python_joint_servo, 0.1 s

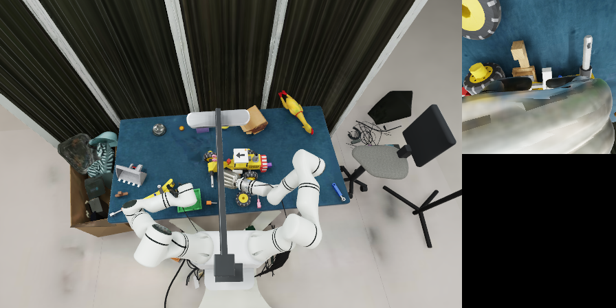R joints 71 -85 -4 -106 -60 52 -77, 350 -7 100, 35 -5 -94, 21 98 3, 19, tips -5 92 119, -20 110 146, -18 82 83, -33 77 73, -53 77 67. L joints -37 -109 -50 -110 -31 98 -107, 332 285 69, 58 78 -24, -12 -20 -97, 35, tips -4 89 140, 14 120 160, 19 77 104, 39 77 99, 54 76 80. Camera -154 7 1356, 45 -3 -89, -6 -100 0
right.servo_j([1.243, -1.482, -0.074, -1.854, -1.038, 0.907, -1.351])
right.gripper.move(0.019)
right.move_thumb(-0.005, 0.092, 0.119)
right.move_index(-0.020, 0.110, 0.146)
right.move_middle(-0.018, 0.082, 0.083)
right.move_ring(-0.033, 0.077, 0.073)
right.move_little(-0.053, 0.077, 0.067)
left.servo_j([-0.643, -1.894, -0.878, -1.913, -0.533, 1.708, -1.866])
left.gripper.move(0.035)
left.move_thumb(-0.004, 0.089, 0.140)
left.move_index(0.014, 0.120, 0.160)
left.move_middle(0.019, 0.077, 0.104)
left.move_ring(0.039, 0.077, 0.099)
left.move_little(0.054, 0.076, 0.080)

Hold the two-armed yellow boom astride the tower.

right.gripper.move(0.024)
right.move_thumb(-0.005, 0.093, 0.118)
left.servo_j([-0.628, -1.880, -0.874, -1.898, -0.531, 1.681, -1.848])
left.gripper.move(0.032)
